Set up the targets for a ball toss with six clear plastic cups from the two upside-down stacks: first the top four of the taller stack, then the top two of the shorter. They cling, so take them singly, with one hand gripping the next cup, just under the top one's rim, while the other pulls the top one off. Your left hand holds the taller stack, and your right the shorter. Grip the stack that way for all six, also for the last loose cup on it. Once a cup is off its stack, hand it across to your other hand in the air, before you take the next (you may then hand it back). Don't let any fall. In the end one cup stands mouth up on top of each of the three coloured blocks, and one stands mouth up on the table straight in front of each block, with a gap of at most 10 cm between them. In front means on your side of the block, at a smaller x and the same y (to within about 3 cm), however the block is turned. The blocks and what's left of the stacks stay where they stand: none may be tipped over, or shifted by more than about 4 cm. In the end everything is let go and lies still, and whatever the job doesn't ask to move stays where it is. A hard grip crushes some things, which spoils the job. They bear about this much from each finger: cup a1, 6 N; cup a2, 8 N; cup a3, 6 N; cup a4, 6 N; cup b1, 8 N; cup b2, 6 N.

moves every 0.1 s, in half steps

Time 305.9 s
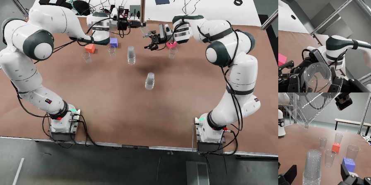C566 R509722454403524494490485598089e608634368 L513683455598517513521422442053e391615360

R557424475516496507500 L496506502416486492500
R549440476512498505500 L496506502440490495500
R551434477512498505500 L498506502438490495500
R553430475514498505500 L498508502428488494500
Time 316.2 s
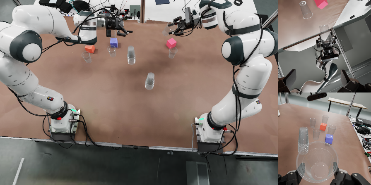C566 R558711474413548505495481598062e622624363 L495681453598518513496458591089e383610352

R540560542487504481500 L504502504
R542562544487504481500 L504502504
R546568544485504479500 L502502504
R554574547485506475500 L502502506
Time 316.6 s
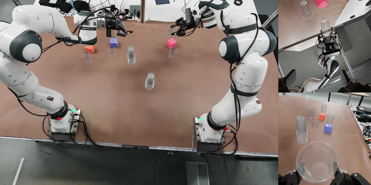C566 R565719479418556505497486599062e621628367 L495681452598518513496458591089e383610352

R542562540487504479500 L502502506
R542564542487504479500 L502502506
R542564542487504479500 L504502504
R542564542487504479500 L504502504
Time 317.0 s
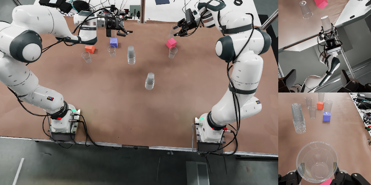C566 R572727484423564504498491600062e621633372 L495681453598518513496458591089e383610352

R540560540487504481500 L504502504
R528548531489504485500 L502502504
R523540525489502487500 L502502506
R519536519491502486500 L502502506
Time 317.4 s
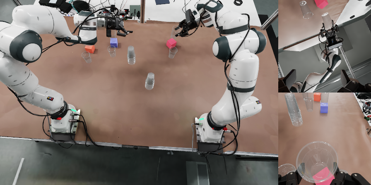C566 R577733488427569504500495600062e621638375 L495681453598518513496459591089e383610352

R519532517491500486500 L502502506
R517530515491500488500 L502502504
R517528515491500488500
R515528513492500490500
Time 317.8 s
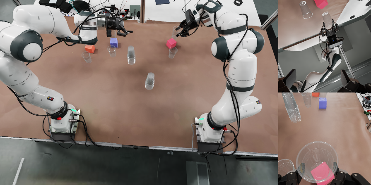C566 R579735490430571503501496600062e620640377 L495681453598518513496459591089e383610353

R515528511492500490500
R514528509492500490500
R510524505492500492500
R506518504494498492500
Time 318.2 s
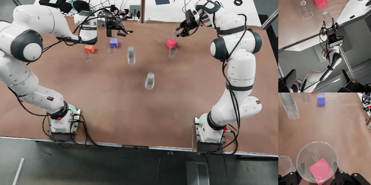C566 R581737491431573503502497600062e620641378 L495681453598518513496459591089e383611353

R504514502494498494500
R502512500494498494500
R502512500494498494500
R502512498494498494500
